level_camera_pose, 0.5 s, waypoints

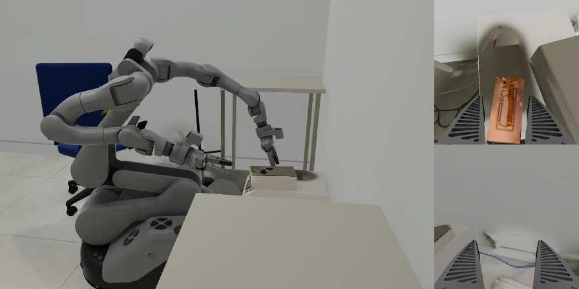R 54 590 1333, 93 36 5, 6 -1 -100, 119. L 326 840 1958, 33 94 -11, -30 0 -95, 91. Base. Camera 1238, 0 34 94, 100 0 0
R513648583593536505506499400119 L582710740533594489470500405091 B500500500

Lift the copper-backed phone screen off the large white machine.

L583716738531594486459500409092
